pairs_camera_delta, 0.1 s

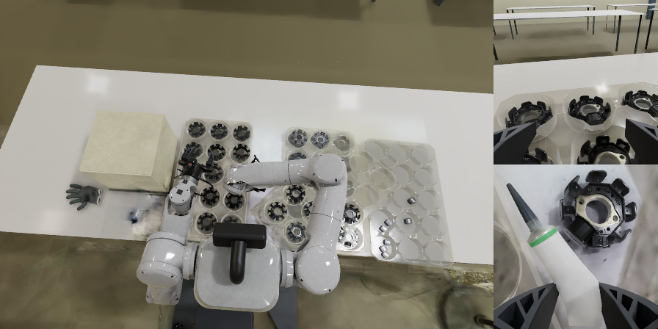R 29 97 1174, 27 17 95, 87 37 -31, 31. L -196 -61 1168, 22 -77 60, 97 23 -6, 80. Camera 1201, 2 -35 -94

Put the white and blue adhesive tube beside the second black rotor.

R: position x=+5 y=-1 z=+2 rotation rx=+0.1 ry=+0.1 rz=+0.0 grip=-21 | L: position x=+0 y=+0 z=+0
